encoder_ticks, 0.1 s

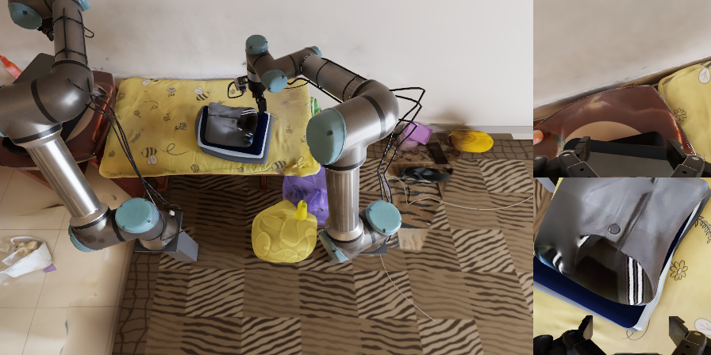R joints 118 -64 87 -113 -90 99, 515 19 203, 1 1 -100, 95 31 1, 88. L joints 109 -55 53 -99 -84 -143, 692 804 358, 14 16 -98, -29 -94 -20, 87. Camera -277 -23 1168, 42 0 -91, 1 -100 0
3386,1320,3032,764,1025,3178,88,3285,1424,2648,924,1096,423,87

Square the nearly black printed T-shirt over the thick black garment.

3386,1320,3032,764,1025,3178,87,3288,1451,2629,951,1087,425,87
